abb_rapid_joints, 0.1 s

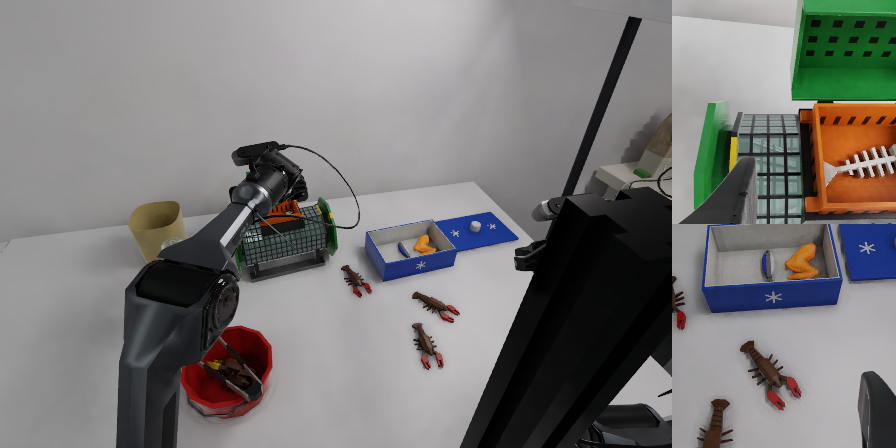R joints -13 39 -37 19 41 -21, 237 -293 242, 79 2 -61, 2 -100 0, 17. L joints -29 120 -115 33 51 -49, 542 112 213, 73 8 -67, 12 -99 1, 99. Camera -143 116 650, 78 -18 -60, -22 -98 0
T_ROB_R: MoveAbsJ [-13.3,39.1,-37.3,19.5,41.4,-20.6], vmax, fine, tool0;
T_ROB_R: g_MoveTo 17.0;
T_ROB_L: MoveAbsJ [-29.2,120.1,-114.7,33.3,51.0,-49.1], vmax, fine, tool0;
T_ROB_L: g_MoveTo 98.9;

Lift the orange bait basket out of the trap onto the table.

T_ROB_R: g_MoveTo 17.3;
T_ROB_L: MoveAbsJ [-29.3,120.7,-115.2,33.3,51.4,-49.0], vmax, fine, tool0;
T_ROB_L: g_MoveTo 99.8;
